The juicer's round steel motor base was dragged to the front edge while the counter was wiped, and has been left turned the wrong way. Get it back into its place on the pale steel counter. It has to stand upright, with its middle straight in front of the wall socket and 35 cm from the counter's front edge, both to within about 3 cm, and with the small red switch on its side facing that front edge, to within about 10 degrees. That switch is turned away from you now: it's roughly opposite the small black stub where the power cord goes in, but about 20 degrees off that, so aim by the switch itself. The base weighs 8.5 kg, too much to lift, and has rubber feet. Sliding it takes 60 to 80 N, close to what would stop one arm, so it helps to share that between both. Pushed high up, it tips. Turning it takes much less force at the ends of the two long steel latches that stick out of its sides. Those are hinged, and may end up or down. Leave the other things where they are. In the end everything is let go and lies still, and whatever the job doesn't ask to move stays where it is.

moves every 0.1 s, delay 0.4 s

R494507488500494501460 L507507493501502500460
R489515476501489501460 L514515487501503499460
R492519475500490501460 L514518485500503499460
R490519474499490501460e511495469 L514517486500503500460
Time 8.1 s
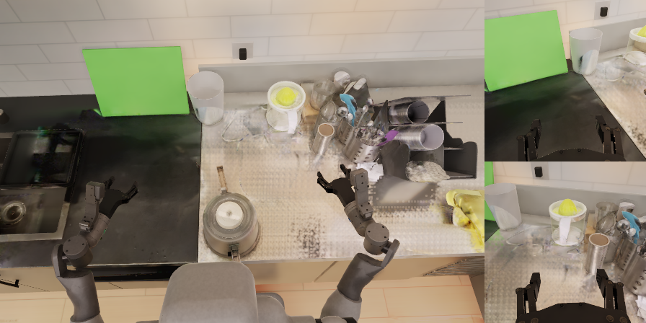C562 R564739369471525592595497530073e556769247 L402743362523527593597501475073e396762228

R488519472500488501470e515492467 L515518485501503500471
R490522473499489500486 L516518486501503499488
R488522474499490501500 L516518487500503499500
R485520473500489501500e513489471 L517517487500504499500
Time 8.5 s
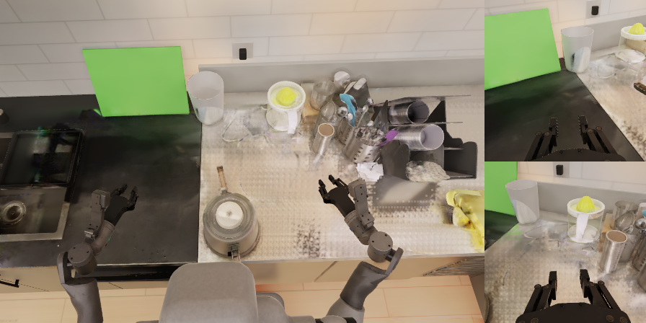C562 R558744359456522587589499546014e557768239 L407748357527525593596501471012e400761221

R486520473500489502500e518486470 L517517487500504499500
R485523473499489501500 L517518487500503499500
R482522473499489501500 L519519488501503499500
R482519475500490501500e513486479 L519518488501503499500
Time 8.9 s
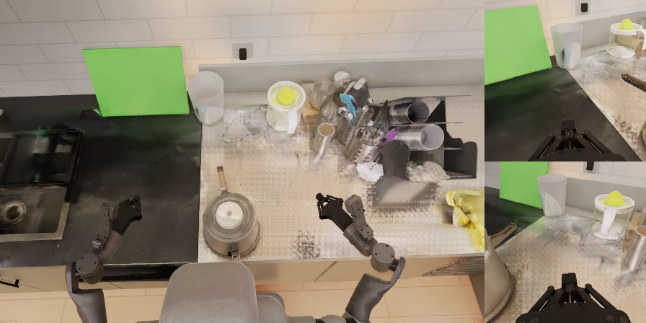C562 R552750349442520579580499560000e560765229 L413755351532523592594500467000e404760213

R480519475500491502500e517484477 L518519489500503499500
R480523474499491501500 L518519489500503499500
R480521475499491501500 L518519490500504499500
R479519477499491501500e513487487 L519519490500504499500
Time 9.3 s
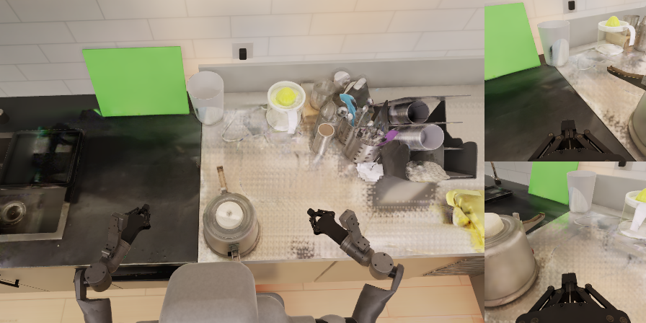C562 R545757339430518569570499571000e564761220 L420761346536521591593500463000e407758207

R477520477500491501500e518484487 L519519491500503500500
R478521476499492501500 L519518491500503499500
R477519477499493502500 L519518492500503499500
R475518478500492501500e512489494 L519519492500503500500
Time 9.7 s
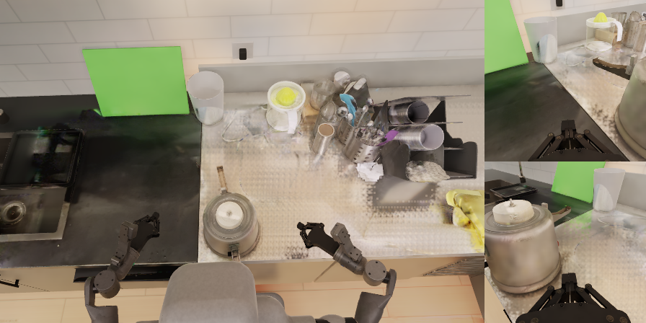C562 R536765330422516560561499580000e567756213 L427768342541520589591500458000e410756203

R475518479500492501500e517487496 L519518493500503499500
R475519478499492501500 L519518494500503499500
R474518479499493502500 L520519494500503499500
R474517480500494502500e506495499 L520518494500503499500
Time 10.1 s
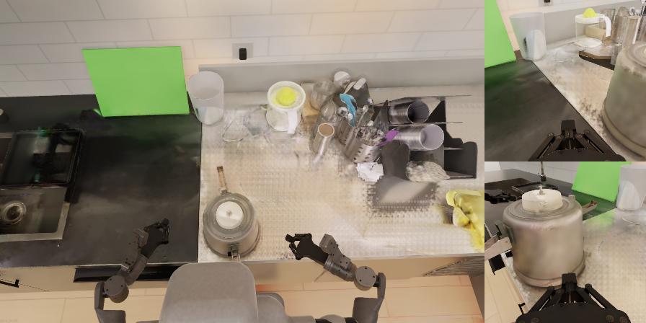C562 R525773320414514550550499586000e571752209 L435776338545519587589500454000e412755200

R473516481500495501500e508495500 L520518495
R473517480499494501500 L520517496500502500500
R474515482500494501500 L519516496500503499500
R484509490500497501500 L511510499
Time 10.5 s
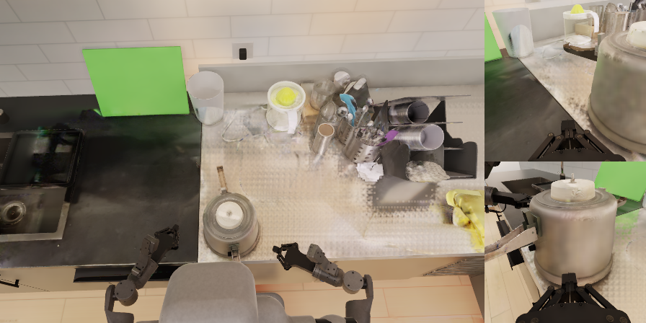C562 R516779314410512543543500590000e574750209 L442782336549518585587500450000e414755199

R487506493500498501500e504499503 L510508500
R486507493e505499503 L510507500501501500500
R486507492500497500500 L510507499
R489506494 L508506499500501500500
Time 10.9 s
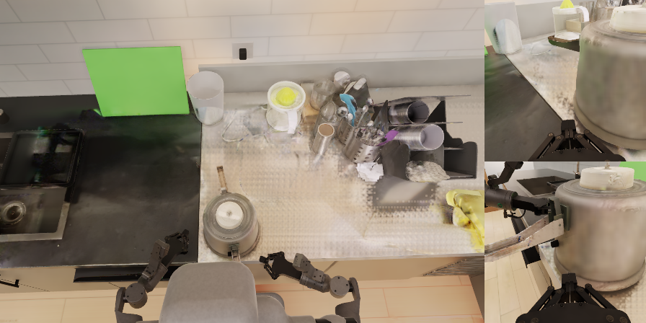C562 R506784308408512536537500593000e575750209 L449788334551518584585499448000e416755200

R492505496 L507504500
R493503496500499501500 L505503501
R494503497 L504503500501501500500
R494503497 L504503500
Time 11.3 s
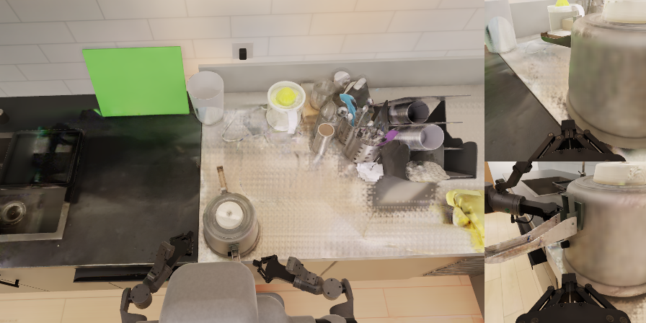C562 R501787305407512534534500594000e575750209 L452791333552518583585499447000e417756200

R494502497 L504503500
R494502497500499501500 L504502500
R495502498e503500503 L503501500
R498501499
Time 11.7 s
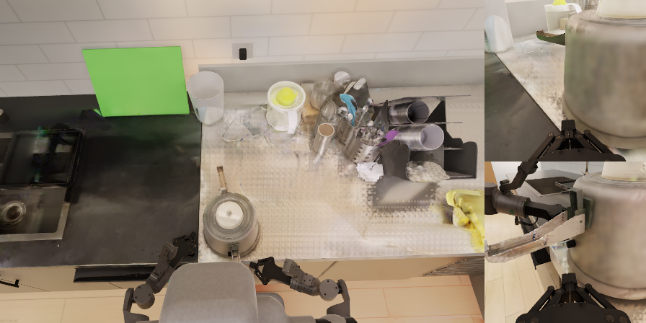C562 R499788304406511533533500594000e574751210 L454793333553517583584500446000e417756200

hold
hold
hold
R487508501499500494500 L503500502
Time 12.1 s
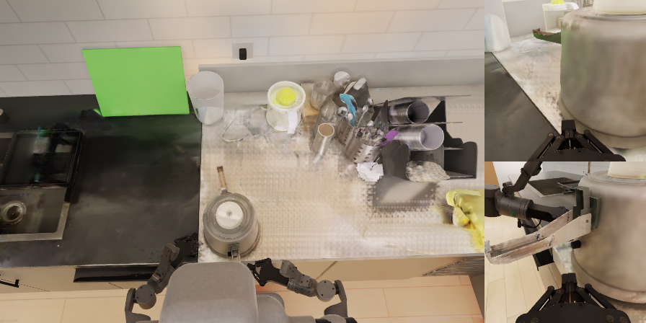C562 R497789303406510532533501595000e574751210 L455793333554517583584500446000e417757201

R474515502497500488500 L506499503499500500500
R466509506497500491500 L508499504498501501500
R466504509499500496500 L508498504
R479501507 L505498503
R483500509 L505498502499500500500
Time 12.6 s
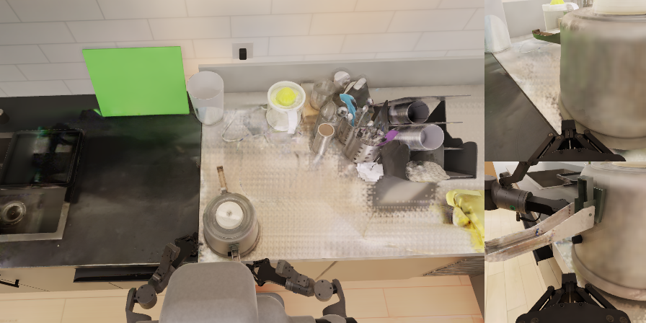C562 R493793304407520532533500594000e573752211 L456793333553518583584499446000e418757201

R483502512 L505499502
R482500512 L505498502
R488500509 L503499502499500500500
R494500507 L504499502
